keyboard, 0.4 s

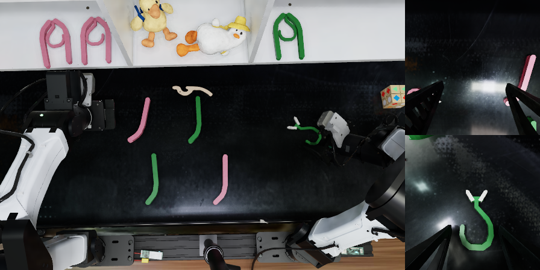R 310 877 214, -59 71 39, 57 2 82, 67. L -266 808 260, -4 91 41, 100 2 4, 91. Camera 891, 1 97 24, 100 -1 0

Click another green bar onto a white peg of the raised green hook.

L> d37 f12 s41 k11 q1 l1
